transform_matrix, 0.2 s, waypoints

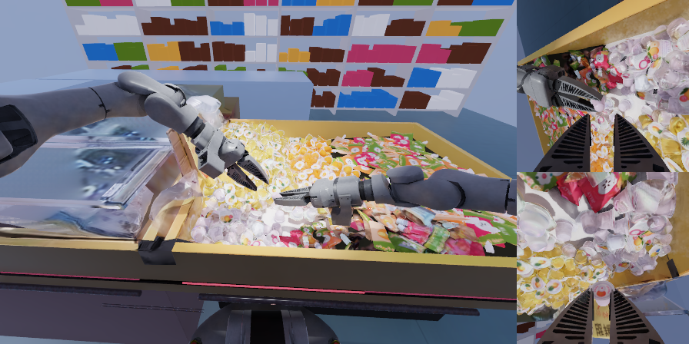R 398 -47 172, 38 82 -42, -87 47 14, 28. L 405 22 226, 9 -66 -75, 15 75 -64, 41. Base. Camera -119 26 610, 84 0 -55, 0 -100 0
right matrix: -0.312 -0.871 0.381 0.398 -0.318 0.473 0.822 -0.047 -0.895 0.135 -0.424 0.172; gripper: 0.028
left matrix: -0.985 0.150 0.090 0.405 0.054 0.751 -0.658 0.022 -0.167 -0.643 -0.748 0.226; gripper: 0.041
base: 0.000 0.000 0.000

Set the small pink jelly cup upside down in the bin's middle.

right matrix: -0.253 -0.893 0.372 0.397 -0.285 0.436 0.853 -0.042 -0.925 0.109 -0.365 0.179; gripper: 0.025
left matrix: -0.986 0.163 0.031 0.404 0.101 0.738 -0.667 0.016 -0.132 -0.655 -0.744 0.225
base: 0.000 0.000 -0.001
